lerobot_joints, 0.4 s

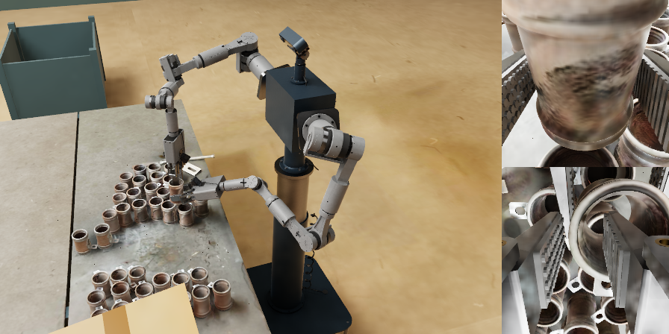R joints -5 91 38 -58 71 101 -78, 480 -7 195, 0 0 -100, 58 81 0, 23. L joints 70 104 -41 -101 30 51 -47, 493 8 143, 77 -54 -35, -57 -82 1, 55. Torso joints 232. Base. Camera 707 1475 1260, -27 -78 -56, -94 33 0
{"right_j1.pos": -5.4, "right_j2.pos": 91.0, "right_j3.pos": 38.4, "right_j4.pos": -58.4, "right_j5.pos": 70.7, "right_j6.pos": 101.3, "right_j7.pos": -77.5, "right_grip.pos": 28, "left_j1.pos": 69.6, "left_j2.pos": 104.1, "left_j3.pos": -40.7, "left_j4.pos": -100.8, "left_j5.pos": 30.4, "left_j6.pos": 51.3, "left_j7.pos": -47.3, "left_grip.pos": 68, "t1.pos": 232.1, "forward.pos": 0.0, "left.pos": 0.0, "turn_left.pos": 0.0}

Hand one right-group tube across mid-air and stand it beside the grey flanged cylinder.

{"right_j1.pos": -3.4, "right_j2.pos": 86.1, "right_j3.pos": 40.6, "right_j4.pos": -63.7, "right_j5.pos": 74.4, "right_j6.pos": 105.7, "right_j7.pos": -71.6, "right_grip.pos": 37, "left_j1.pos": 66.0, "left_j2.pos": 101.4, "left_j3.pos": -40.4, "left_j4.pos": -98.6, "left_j5.pos": 31.4, "left_j6.pos": 53.9, "left_j7.pos": -53.2, "left_grip.pos": 17, "t1.pos": 232.1, "forward.pos": 0.0, "left.pos": 0.0, "turn_left.pos": 0.1}
